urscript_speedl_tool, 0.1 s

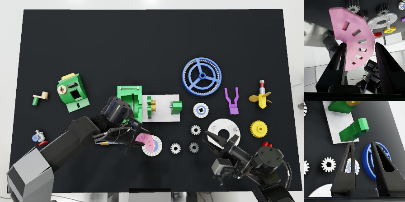R 177 664 -28, -73 40 56, 25 -60 76, 21. L -25 689 -34, 64 75 -16, 43 -18 89, 35. Camera 853, 0 99 14, 100 0 0

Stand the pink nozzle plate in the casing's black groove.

speedl(in_tool([0.075, -0.023, 0.057, 0.36, 0.29, -0.55]), a=5) # right
rq_move(201) # right
speedl(in_tool([0.000, 0.000, 0.000, 0.00, 0.00, 0.00]), a=5) # left
rq_move(255) # left
